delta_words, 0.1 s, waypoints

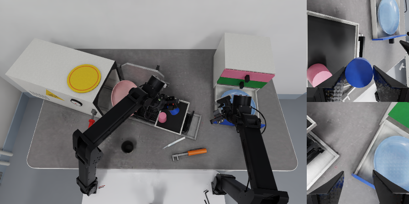R 320 810 330, -6 85 52, 91 -16 37, 43. L 83 783 339, 65 76 9, 76 -62 -21, 40. Camera 982, 0 91 42, 100 0 0

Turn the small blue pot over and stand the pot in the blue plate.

R left 16 up 20 near 10 tipaway 7 ccw 5 tipleft 9 open 8 L right 12 up 13 near 2 tipnear 5 tipright 10 close 7
